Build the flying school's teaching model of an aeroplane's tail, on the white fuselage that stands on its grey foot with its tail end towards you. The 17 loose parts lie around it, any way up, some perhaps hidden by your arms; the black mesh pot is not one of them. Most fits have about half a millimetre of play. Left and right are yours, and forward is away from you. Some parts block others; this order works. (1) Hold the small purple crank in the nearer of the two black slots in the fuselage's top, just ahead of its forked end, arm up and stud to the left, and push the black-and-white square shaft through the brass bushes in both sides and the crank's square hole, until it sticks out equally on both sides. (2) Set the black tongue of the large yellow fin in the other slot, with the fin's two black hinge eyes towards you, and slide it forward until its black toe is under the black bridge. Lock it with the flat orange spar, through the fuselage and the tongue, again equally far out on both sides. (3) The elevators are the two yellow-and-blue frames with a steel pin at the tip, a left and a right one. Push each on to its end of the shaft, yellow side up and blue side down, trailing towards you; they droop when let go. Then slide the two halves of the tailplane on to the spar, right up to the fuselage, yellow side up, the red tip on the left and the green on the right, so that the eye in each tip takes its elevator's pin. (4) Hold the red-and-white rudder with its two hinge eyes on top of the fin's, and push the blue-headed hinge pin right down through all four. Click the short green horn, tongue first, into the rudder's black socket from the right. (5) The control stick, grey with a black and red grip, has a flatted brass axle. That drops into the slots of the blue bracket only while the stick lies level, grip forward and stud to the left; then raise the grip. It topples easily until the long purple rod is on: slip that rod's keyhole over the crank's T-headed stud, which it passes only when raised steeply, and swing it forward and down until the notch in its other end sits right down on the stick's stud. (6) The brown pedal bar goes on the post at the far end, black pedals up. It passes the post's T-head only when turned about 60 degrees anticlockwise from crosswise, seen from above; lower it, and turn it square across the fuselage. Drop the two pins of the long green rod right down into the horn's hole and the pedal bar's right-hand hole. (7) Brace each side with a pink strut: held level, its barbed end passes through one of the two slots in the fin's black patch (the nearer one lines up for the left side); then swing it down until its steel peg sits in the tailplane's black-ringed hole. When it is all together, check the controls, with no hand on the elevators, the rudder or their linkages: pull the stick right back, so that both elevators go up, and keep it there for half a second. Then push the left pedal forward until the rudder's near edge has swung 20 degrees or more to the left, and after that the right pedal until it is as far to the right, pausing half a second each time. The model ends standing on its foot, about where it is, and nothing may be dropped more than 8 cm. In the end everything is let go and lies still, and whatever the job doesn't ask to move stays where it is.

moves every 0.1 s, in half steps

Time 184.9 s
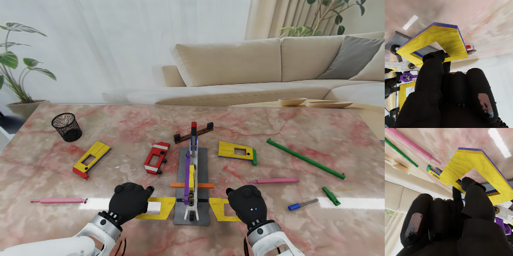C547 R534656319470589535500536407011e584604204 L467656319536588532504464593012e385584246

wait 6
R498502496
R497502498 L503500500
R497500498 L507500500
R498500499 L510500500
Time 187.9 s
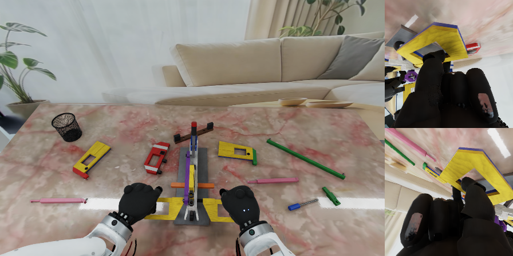C547 R529656318470589535500536407011e581605204 L473656319536588532504464593012e388587247

L506500499
hold
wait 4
R497500500499500502492 L503498500498502499492
R493500500 L506498499
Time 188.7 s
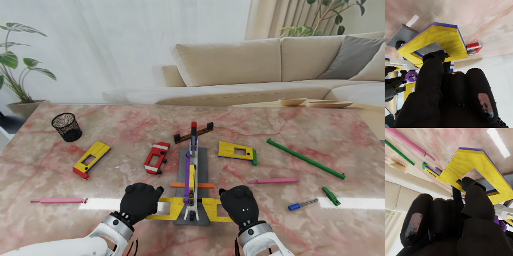C547 R528656318469589534499536407011e581605204 L474656319536588532504465593012e388587248

R490500500499498502492 L506498499
R490500500 L506500499
R490500500 L507500500
R488500499 L507500500
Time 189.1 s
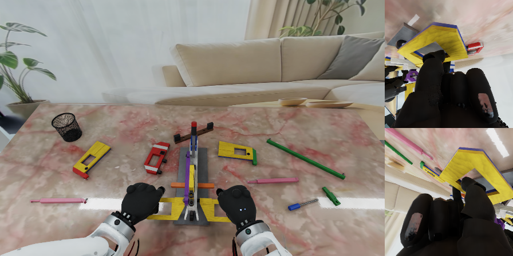C547 R526656318469589534500536407011e580606205 L475656319536588531504465594012e388588248

R488500499
R490500500
R494500501
hold
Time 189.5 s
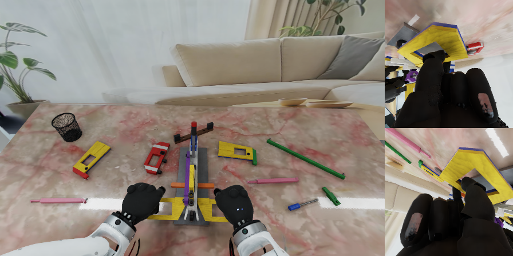C547 R525655318468589534500535407011e579606205 L475656319536588531504465594012e388588248

hold
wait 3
R500500500500500500514 L500498500500500500509
L498500499
R503500500 L498500499500500500514
